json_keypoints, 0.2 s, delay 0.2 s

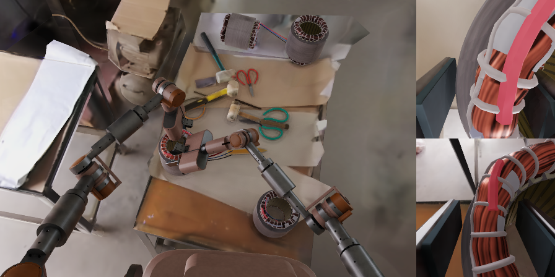R 500 188 141, 3 73 -68, 98 -15 -11, 40. L 607 165 124, -5 -19 -98, -100 2 4, 39. Camera -12 50 1329, 45 1 -89, 7 -100 2
{"right": {"points": [495.7, 100.5, 222.3, 470.3, 192.7, 143.8, 529.4, 183.9, 137.4]}, "left": {"points": [612.9, 188.2, 241.9, 577.9, 165.5, 125.6, 636.7, 164.3, 123.0]}}

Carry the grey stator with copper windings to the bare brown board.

{"right": {"points": [496.9, 101.7, 225.6, 463.6, 195.0, 147.9, 538.5, 185.3, 141.1]}, "left": {"points": [613.8, 189.7, 241.5, 570.3, 168.3, 125.4, 645.5, 164.0, 122.5]}}
